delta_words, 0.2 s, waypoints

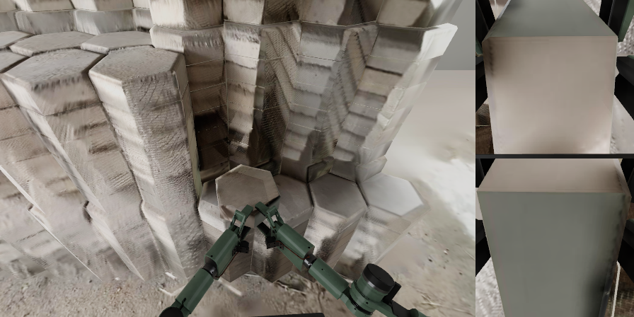R 59 601 419, -62 8 78, -5 -100 6, 75. L 34 600 407, 53 9 84, -4 100 -8, 75. Base. Head -4 42. Camera 1151, 0 66 75, 100 0 0

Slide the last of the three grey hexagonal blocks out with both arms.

R left 2 down 1 away 1 tipaway 2 tipleft 1 L right 1 away 2 tipaway 2 tipright 1 open 1 B500500500 E501500
